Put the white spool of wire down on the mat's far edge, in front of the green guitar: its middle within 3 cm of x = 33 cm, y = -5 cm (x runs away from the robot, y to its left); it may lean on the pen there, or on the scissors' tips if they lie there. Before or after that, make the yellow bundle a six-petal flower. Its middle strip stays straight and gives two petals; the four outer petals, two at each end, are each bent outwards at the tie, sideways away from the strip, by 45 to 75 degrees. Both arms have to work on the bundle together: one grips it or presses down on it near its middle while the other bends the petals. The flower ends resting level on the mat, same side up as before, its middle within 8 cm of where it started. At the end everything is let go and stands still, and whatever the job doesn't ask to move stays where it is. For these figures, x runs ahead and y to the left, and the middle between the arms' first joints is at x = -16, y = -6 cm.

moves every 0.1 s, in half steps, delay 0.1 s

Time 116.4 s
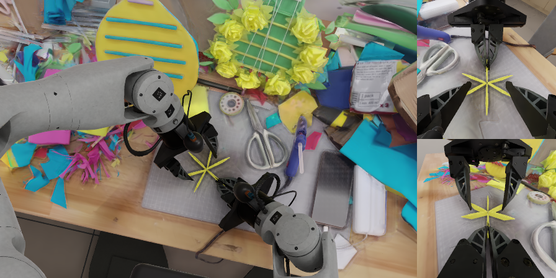C575 R506762295441559555568500573001e547710181 L501759301543582461432500426074e415663293

L505508491
L507504491
L508504489
L511504490
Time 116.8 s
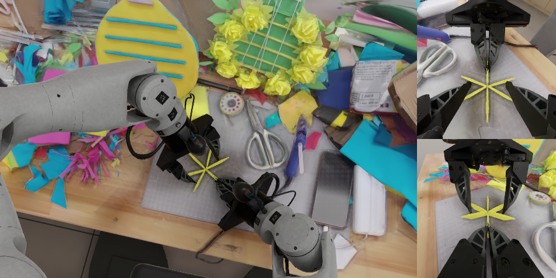C575 R505762296441559555568500573001e546710181 L502760300543582461433500426074e416664293

L509504491
L507504491
L507504491
L505502493
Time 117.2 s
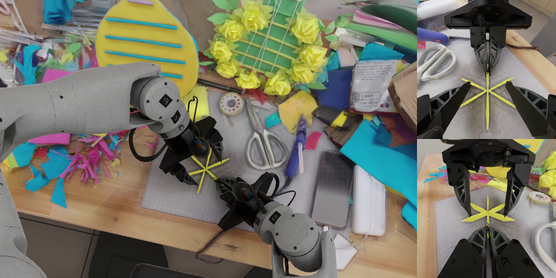C575 R505762296441559555568500573001e546710181 L504760298542582461433500426074e416664293

L501502496
hold
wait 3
R500500500500500500514 L498498500
R500500500500500500511 L496494503
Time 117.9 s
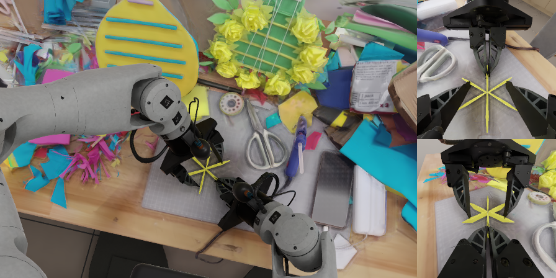C575 R505762296441559555568500573003e546710181 L504760298542582461433500426074e416664293

R502500500500500500507 L491480508
L486468514
R502492500 L476450528
R504488497 L467434536
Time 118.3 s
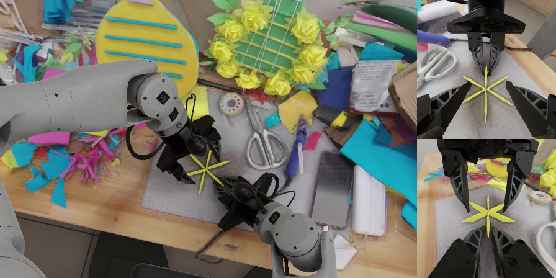C575 R505763295441559555568500573011e546710181 L502756299542582461432499426074e414662293

R507478495 L470436537
R511472494 L475446532
R518460487500500500505 L483464521
R525454478500500500505 L490476516
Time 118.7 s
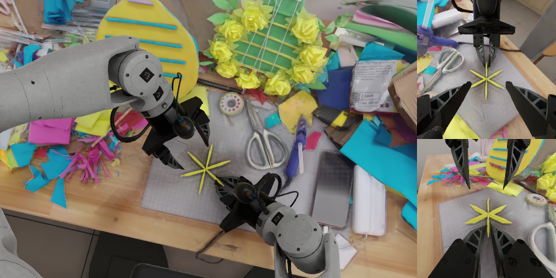C575 R506758294441559555568500573012e547709179 L496746305542582461432499426074e410657292

R531456477502500500509 L495486507
R529460477502500500507 L499492504
R521474482500500498506 L500496500
R515482490
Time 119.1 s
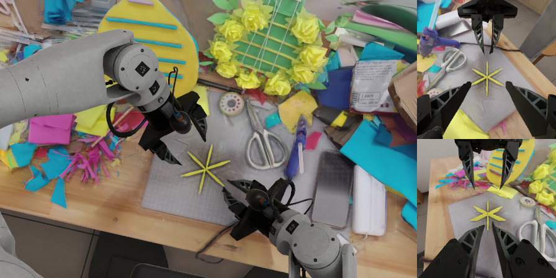C575 R511750290440559555568500573022e550706174 L495744306542582461433500426074e409655291

R507490495
R504496499
hold
hold
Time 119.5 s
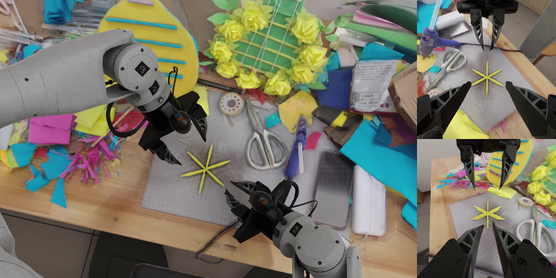C575 R512749289441559555568500573024e550706173 L495743306542582461433500426074e409655291

hold
hold
hold
hold
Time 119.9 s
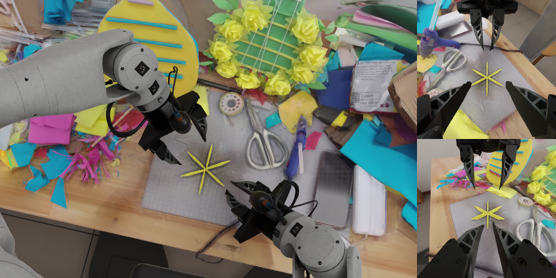C575 R512749289441559555568500573024e551706173 L495743306542582461433500426074e408655291

hold
hold
hold
hold
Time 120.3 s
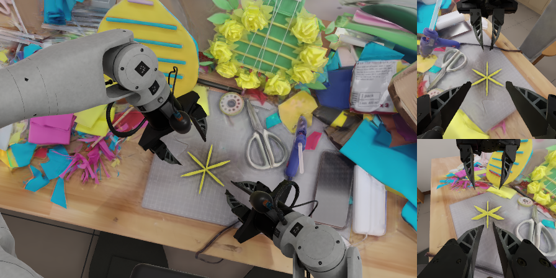C575 R512749289441559555568500573024e551706173 L495743306542582461433500426074e408655291

hold
hold
hold
hold
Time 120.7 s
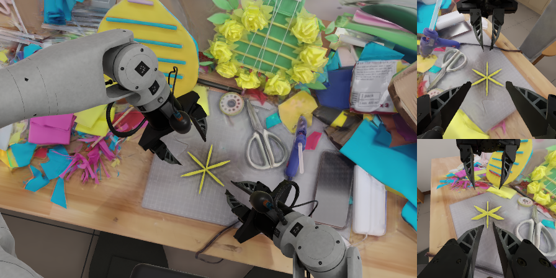C575 R512749289441559555568500573024e551706173 L495743306542582461433500426074e408655291

done
